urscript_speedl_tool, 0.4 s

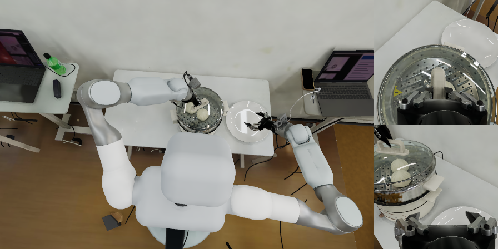R 381 1086 443, -49 67 56, 76 1 65, 90. L 91 1060 527, 42 88 22, 51 -2 -86, 22. Camera 1359, 1 94 35, 100 -1 0

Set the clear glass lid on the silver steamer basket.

speedl(in_tool([0.000, 0.000, 0.000, 0.00, 0.00, 0.00]), a=5) # right
rq_move(0) # right
speedl(in_tool([-0.006, 0.000, 0.030, 0.01, -0.03, 0.01]), a=5) # left
rq_move(255) # left
